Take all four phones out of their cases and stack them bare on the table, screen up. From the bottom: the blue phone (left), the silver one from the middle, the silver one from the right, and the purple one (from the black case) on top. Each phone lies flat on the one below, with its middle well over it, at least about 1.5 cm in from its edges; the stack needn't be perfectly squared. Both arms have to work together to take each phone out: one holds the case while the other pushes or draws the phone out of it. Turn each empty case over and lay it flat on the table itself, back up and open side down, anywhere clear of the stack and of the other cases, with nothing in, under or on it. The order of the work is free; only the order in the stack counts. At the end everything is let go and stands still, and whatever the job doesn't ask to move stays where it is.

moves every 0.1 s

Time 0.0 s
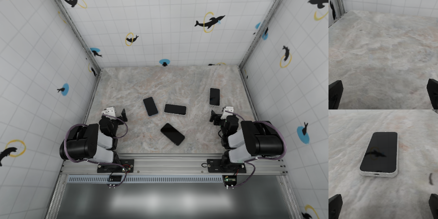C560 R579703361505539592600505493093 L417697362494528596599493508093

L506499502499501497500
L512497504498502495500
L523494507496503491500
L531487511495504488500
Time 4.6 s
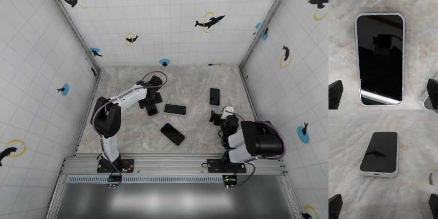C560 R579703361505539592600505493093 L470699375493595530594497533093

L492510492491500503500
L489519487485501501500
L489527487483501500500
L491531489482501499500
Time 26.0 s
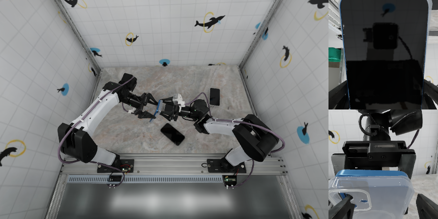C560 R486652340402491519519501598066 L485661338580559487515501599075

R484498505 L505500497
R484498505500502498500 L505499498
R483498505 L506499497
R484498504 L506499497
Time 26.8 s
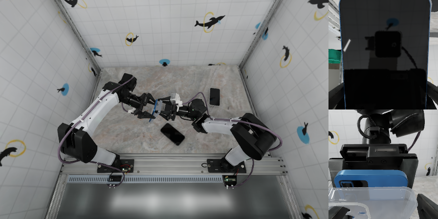C560 R484651340402490519519500598066 L484661338579560487515501599075

R498496498500500500500 L507498497498502498490
R498496498 L507498497499502498490
R498496498 L507498497499502498490
R498496498 L507498497498502498490
R498496499 L507498497499502498490
R498496499 L507498497499502498490
R498496499 L507498497499502498490
R498496499 L507498497498502498490
R498496499 L507498497499502498490
R498496499 L506498498499502498490
R498496499 L506498497498502498490
R498496499 L506498497499502498490
R498497499 L506498498498501498490
R498497499 L506498498498501498490
R499498500500500500460 L506498498498501498490
R500500501500500500460 L506498498498501498490
R501501504500502500460 L506499497498502498490
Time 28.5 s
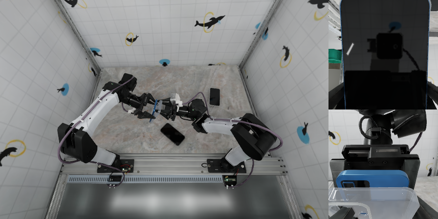C560 R484651340402490518518500598052 L484661338579559487516501599075

R500501502500501500460 L506499499
R500501502500501500460 L506499499
R500501503500501500460 L506499499
R500501502 L506499499
R500501502 L506499498
R500501502 L506499499
R500501502 L506499499
R500501502 L506499499
R500501502 L506499499
R500501502 L506499499
R500501502 L506499499
R500501502 L506499499
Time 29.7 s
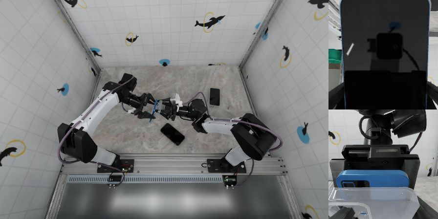C560 R484651340402490518518500598052 L484661338579559487516501599075

R500501502 L500508501498500502514
R500501502 L494516503497499506514
R500501502 L495516503497499507512
L492512503498499505500
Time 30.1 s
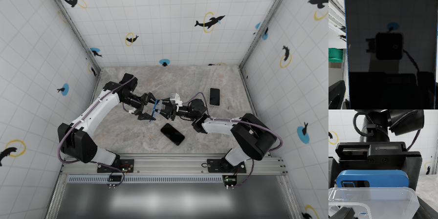C560 R484652341402491520520501598052 L485661337580559486517501599087

L489509504497499504500
L486507505496500503500
L484505506496500501500
L483503507496500500500
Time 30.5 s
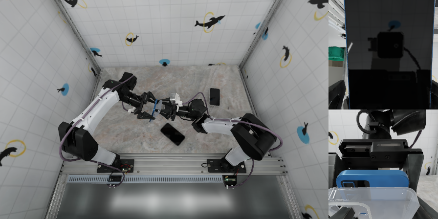C560 R484651340402491519519501598052 L484659338580557484518501598087

L482504506496499501500
L485508506496498503500
L485514504495497505500
R501499502 L488513501497497505500
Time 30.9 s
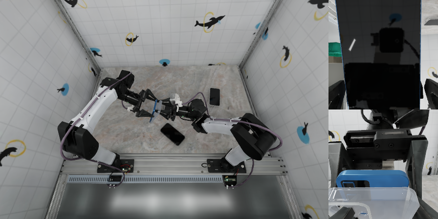C560 R484652340402491518518501598052 L484655339583553484520498598087

R501498502 L491509500499498505500
R501498502 L490510500499497505500
R501497502 L489511501499497506500
R501497502 L489511502499497506500
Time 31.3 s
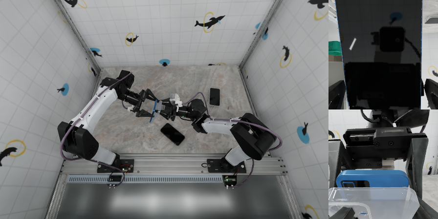C560 R484652340402491518518501598052 L484655339584553484520498598087

R501497502 L488512502499497506500
R501497502 L488512502499497506500
R501497502 L488512502499497506500
R501497502 L488512502499497506500
R501498501 L488512502499497506500
R501498501 L488512502499497507500
R500497500 L488513502500497507500
R500497500 L488513502500496507500
R500497500 L488513502500496507500
R501498501 L488513502499496507500
R501498501 L488514502499497507500
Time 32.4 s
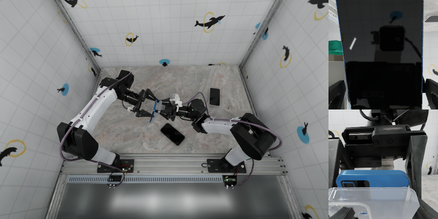C560 R484652340402491518518501598052 L484654338584552484520498598087

R500497501 L488515503499497507500
R500498500 L488515503499496507500
R500498500 L483523504497495510500
R500497501 L479531505496494513500
R500497501 L477533503494494514500
R501498501 L475535501493494516500
R500497500 L475535501493494515500
R500497500 L475535500492494515500
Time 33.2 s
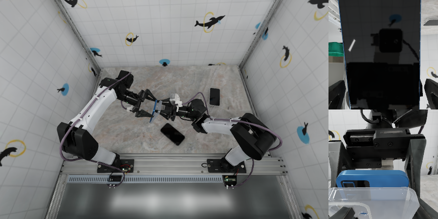C560 R484652340402491518518501598052 L483655339583553485519498598087

R500497500 L477533499492495514500
R501497501 L479530499493495513500
R500498501 L488519499496497508500
R500498500 L496508500499499504500
R500497500 L496508500499499504500
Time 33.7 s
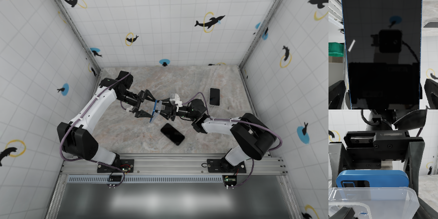C560 R484652340402491518518501598052 L483656338583554484519500598087

R500497501 L494509502499498504500
R501498501 L492510504499497505500
R500497501 L491511504499497505500
R500498500 L491511504499497506500
R500497500 L491511504499497506500
R500498501 L490511504499497506500
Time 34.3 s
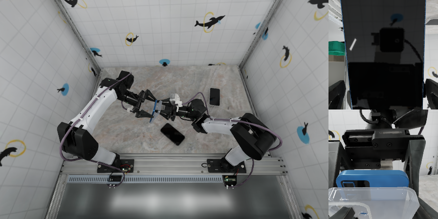C560 R484652340402491518518501598052 L483655338583553484520499598087

R500498501 L490512504499497506500
R500498501 L490513504499497506500
R500498500 L490513504499497506500
R500497501 L490513504499497506500
R500498500 L490513504499497506500
R500498501 L490513504499497506500
R500498501 L490513505499497506467
R501497501 L491512504500497506467
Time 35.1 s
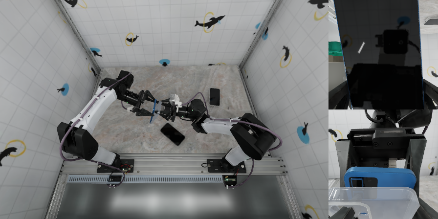C560 R483652339402491516516500599052 L483655339583553485519498598074

R501497504 L492512502499498506481
R501497504 L492512502499498505481
R502497504 L492512501498498505481
R501497504 L492512501499498506490
R501497504 L492512501499498506490
R501497504 L492512501498498505490
R502497504 L492512501498498505490
R502497504 L492512501498498506490
R501497504 L492512501499498506490
R501497504 L492512501498498506490
R501497504 L492512502499498505490
R501497504 L492512502499498506490
R501497504 L492512501499498506490
R501497504 L489516504498497507514
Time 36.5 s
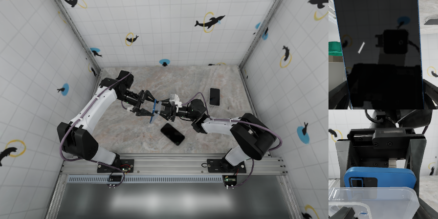C560 R483652339402491516516500599052 L483655339583553485519498598075

R501497503 L486520506497496509514
R501497503 L485520504497497509512
R501498501 L485520502497498509500
R501498500 L486519503496498508500
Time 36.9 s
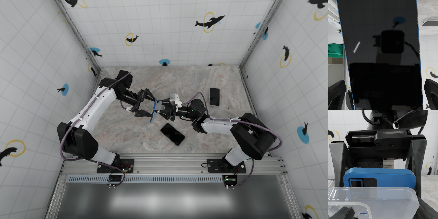C560 R483652340402491518518500598052 L482656339583554486518497598087

R501498500 L485518506495497508500
R501498499 L486518506495497507500
R501498499 L488517506495497507500
R501498499 L496508500498499504500
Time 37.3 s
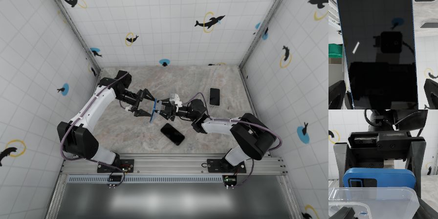C560 R483652340402491518518500598052 L481656340583554486517498598087

R501498499 L502499496499501501500
R501498499 L502499497
R501498499 L501500498
L499502499
L497503499
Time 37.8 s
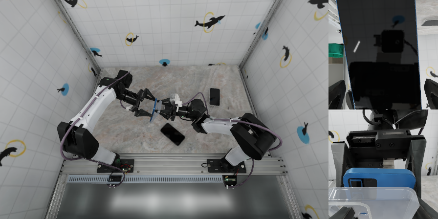C560 R484652340402491518519500598052 L482655340583554486519497598087

L497503500
L497503500
L497503500
L497503499
L497504500
L497504500
L497504500
L497504500
L497504499
L499502500499499501467
L500500500500500500467
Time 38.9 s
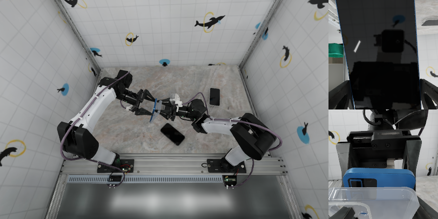C560 R484652340402490518518500598052 L482655340583554486519497598074

L500500500500500500481
L500500500500500500481
L500500500500500500481
hold
L499504499498500501514
L498508498497500502514
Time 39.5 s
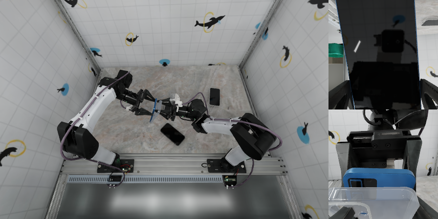C560 R484652340402490518518500598052 L482655340583554486519497598075

L497508497496500502512
L496508496496501502500
L495508499496500502500
L494508502496500502500
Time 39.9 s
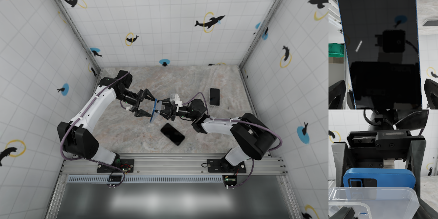C560 R484652340402491518518500598052 L482656339583554485519498598087

L494508503496499502500
L495508504496499502500
L496507503497499501500
L499502501499500500500
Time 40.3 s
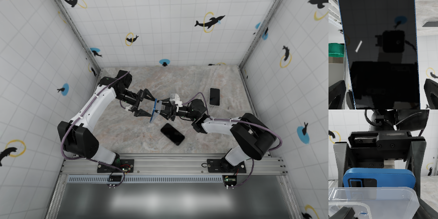C560 R484652340402491518518500598052 L481656340583554485519498598087

L501498500501500499500
L501498501
hold
L500499501
L500499502
L500499502
L499499502
L499499502
hold
L500500501501500500468
L500500500500500500468
L500500500500500500482
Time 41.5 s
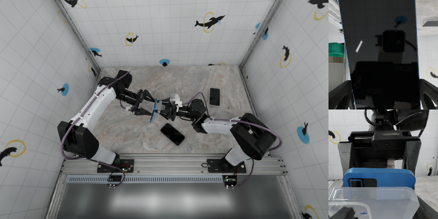C560 R484651340402490518518500598052 L481656340583554485519498598073

L499500501500500500482
L499500501500500500482
hold
L500503499499500500515
L499505498498500501515
L499505497497501501512
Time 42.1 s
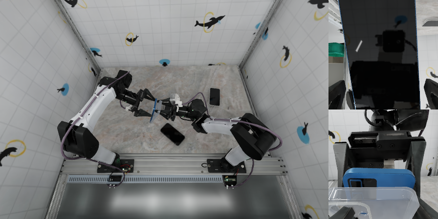C560 R484651340402490518518500598052 L481656340583554485519498598087

L498505496497501501500
L496505498497501501500
L495505501497500501500
L495505503497499501500
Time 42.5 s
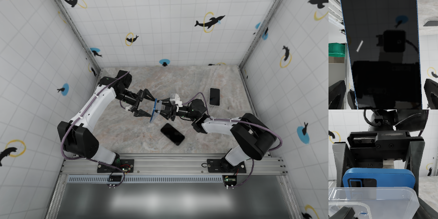C560 R484651340402490518518500598052 L481655339583554484520498598087

L495505504497499501500
L496506503496499501500
L499503501498500500500
L501501499499500500500
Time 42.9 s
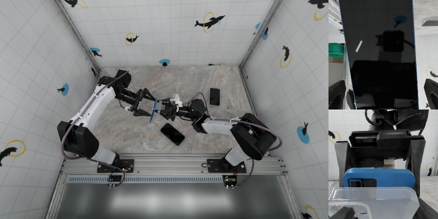C560 R484651340402490518518500598052 L481655340583554485519498598087

hold
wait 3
L500501500500500500467
L500500500500500500467
L500500500500500500483
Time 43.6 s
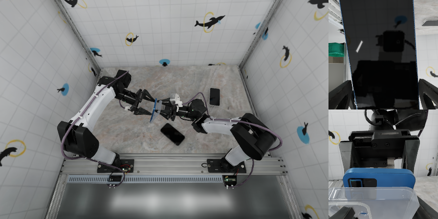C560 R484651340402490518518500598052 L481655340583554485519498598073

L500500501500500500483
L500500501500500500483
hold
R504513499498499497490 L497498501499500499490
R508525497495498495490 L495495501497501497490
R515526495495498496490 L492496501500502499490
R519524493495497496490 L489498502503503500490
R525526494495499494490 L489502498510506501490
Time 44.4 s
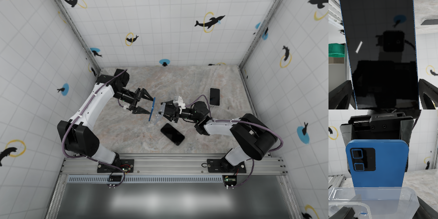C560 R489657340402493520520502598052 L479654341583554486520495598073

R529529495495502491490 L490505496516508501490
R522527495495502491490 L492506496515507501490
R521527500495506487490 L490510494518509503490
R523529504494511483490 L488513494522510503490
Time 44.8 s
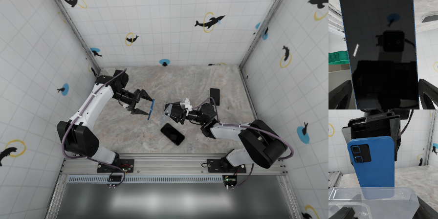C560 R497657339403496526526500597052 L477656340582555486528483595073

R532530506495517479490 L486515494526512504490
R538532506496520476490 L486516495528514505490
R540531507496520473490 L486516496529515505490
R540531508496520472490 L486517497529515505490
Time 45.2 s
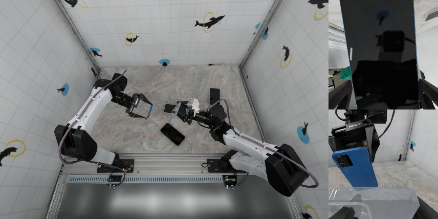C560 R508653339410503544543488589052 L474660338579561488540465585073

R539538507493518470490 L486518497529516505490
R537541505492516470490 L486517498529516505490
R535541503490514469490 L487516498528516506490
R534540500490512470490 L486516499528516506490
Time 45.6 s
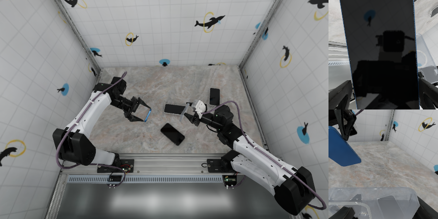C560 R518658340422522559554477581052 L471665336575566490553450569073

R533540498488510470490 L486516499528517506490
R533540496487509470490 L486517499528517506490
R531545495484507469490 L486517499527518507490
R529548494482505469490 L486517500527518507490
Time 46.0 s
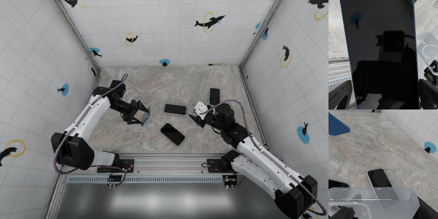C560 R526664341434540564556470577052 L469669334571570492563441551073

R529547492480503470490 L486517501527519507490
R529546491479502470490 L486517500526519507490
R528542489479501471490 L485517500526519507490
R527540486478500472490 L485517500526519507490
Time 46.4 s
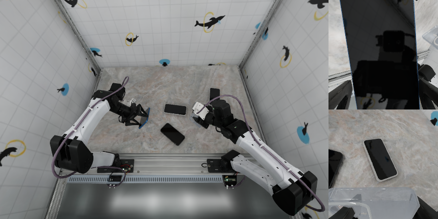C560 R533674341451564559551466579052 L465674332566574494573437525073

R526537484477499473490 L485516501526520507490
R526534484477499474490 L486516501525520508490
R526534483476498474490 L486517502525521508490
R527534481475497474490 L486517501524521508490
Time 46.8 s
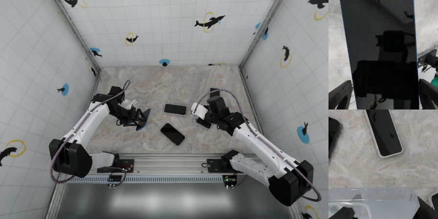C560 R538680340465579550546468583052 L463677331563578496578437502073

R527532480474497475490 L486517501524521508490
R526530479473496475490 L485517501524521509490
R526528477472496476490 L485516501523522509490
R526527476471496476490 L485516502523522509490
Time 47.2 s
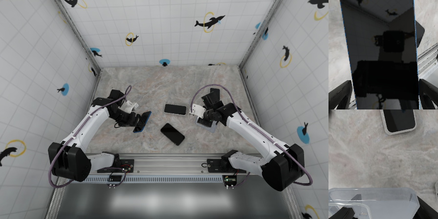C560 R543688340484593533537475589052 L460682329557582498579445474073

R527526475470495476490 L486517502522522509490
R527524473470495477490 L485517501522522509490
R528522472469495477490 L485517502521523509490
R528519471468494477490 L486516502521523509490
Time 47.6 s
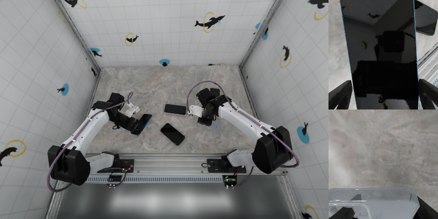C560 R548694339500599516531485594052 L457687327552585499574455450073

R526518473468494478490 L485517502520523510490
R525517473468494479490 L485517501520524510490
R523524474471496482490 L487516500519525510490
R520531474475497485490 L490516499519526509490
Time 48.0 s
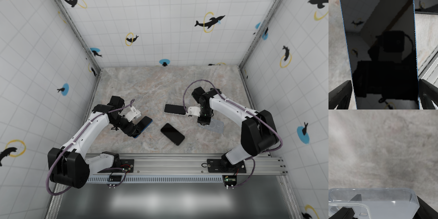C560 R551700340513599500526496597052 L454691326546589500564467430073

R517534474479498489490 L489517499518527510490
R514536475483498492490 L488517499518527510490
R514534474485499493490 L487517500517527510490
R514532473485499494490 L487517500517526510490
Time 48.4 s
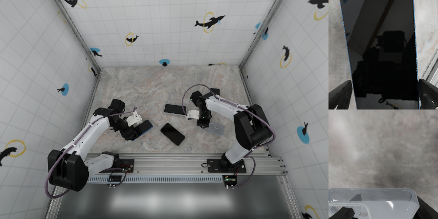C560 R552709338517598495525500597052 L451695324541591501547480414073

R514525474485499494490 L487517500516526510490
R514521473485499494490 L487517500515526510490
R514515473485499493490 L488517503515524510490
R514512472484499493490 L489519505514522509490
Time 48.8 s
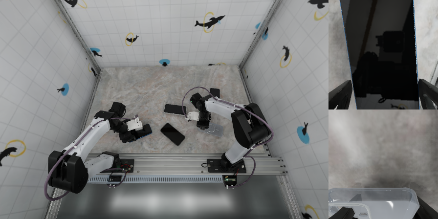C560 R552712338517598495525500597052 L449700322535594501527491404073

R514510472484499493490 L491527504510516507490
R514509472484499493490 L493535504506511506490
R513509472484499493490 L494536502503507505490
R513509472484499493490 L495533502502504504490
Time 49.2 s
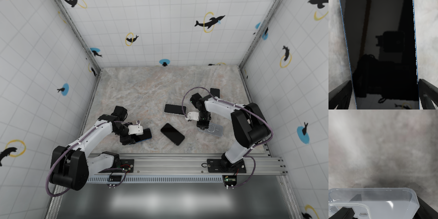C560 R552713338517598495525500597052 L448708321532595500518493402073

R509506478487499495490 L496523503503503504490
R505504483490499497490 L496515503504503503490
R503502487492499498490 L496511503503502503490
R501500488493499498490 L495511500501502504490
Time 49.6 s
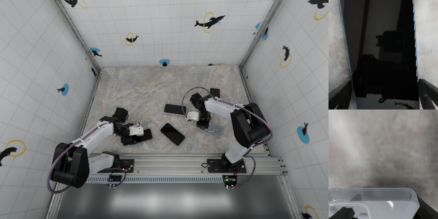C560 R552713339517598496525500597052 L448711322533595501518495402073

R499499490494499499490 L495510498500502504490
R500499490494499499490 L495510497500502504490
R501499490494500499490 L494510495499502504490
R501499489493500499490 L494510494499502504490
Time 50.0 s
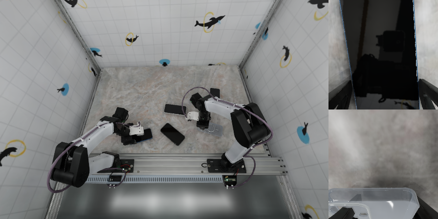C560 R552713339517599496525500597052 L448712322533594502517496402073

R501499489493500499490 L494507496499501503490
R501499489493500499490 L495504497500500503490
R501499489493500499490 L496501498500499502490
R501499489493500499490 L496499498
R501499490494500499490 L496500499
R502500488493500498490 L496500498
R504502487493500498490 L496500498
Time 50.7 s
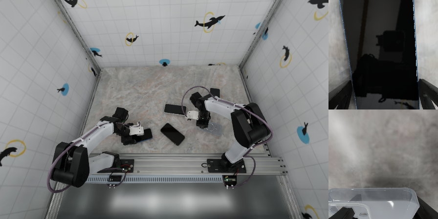C560 R551712340516599497525499597052 L448712322533594502517496402073

R504502486493500498490 L496500498
R504502486493500498490 L496500498
R504502486493500498490 L496500498
R504502486493500498490 L496500498
R504502486493500498490 L497500498
R504502486493500498490 L497500499
R504502487493500498490 L497500499
